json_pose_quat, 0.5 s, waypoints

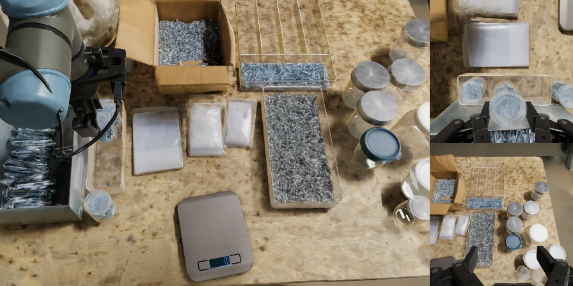R 375 -356 436, 49 1 -87, 0 -100 -1, 88. L 459 211 146, 0 0 -100, -100 -7 0, 56. Camera 82 4 747, 46 -5 -88, -6 -100 2
{"right": {"position": [0.375, -0.356, 0.436], "rotation": [0.005, -0.967, 0.003, -0.253], "gripper": 0.088}, "left": {"position": [0.459, 0.211, 0.146], "rotation": [0.001, -0.731, 0.682, 0.000], "gripper": 0.056}}

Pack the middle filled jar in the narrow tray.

{"left": {"position": [0.462, 0.218, 0.135], "rotation": [0.000, -0.731, 0.683, 0.001], "gripper": 0.016}}
